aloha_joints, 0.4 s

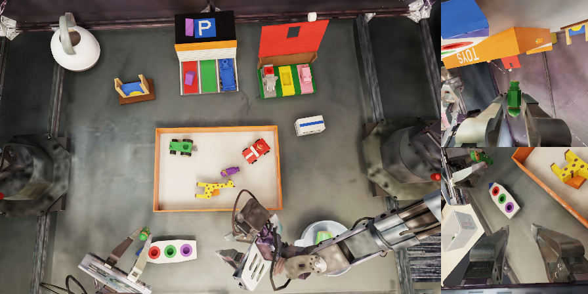R joints 33 13 28 -78 27 148, -180 -13 90, 6 75 -66, 68 -52 -52, 35. L joints -61 35 22 67 101 -136, -153 160 98, 82 -56 -7, 56 79 24, 17. Camera -108 -17 725, 22 1 -98, -4 -100 -2
[-1.070, 0.615, 0.386, 1.163, 1.768, -2.367, 0.27, 0.580, 0.230, 0.497, -1.368, 0.472, 2.589, 0.56]

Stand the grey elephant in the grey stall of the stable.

[-1.086, 0.630, 0.367, 1.197, 1.772, -2.400, 0.04, 0.597, 0.244, 0.480, -1.402, 0.475, 2.621, 0.57]
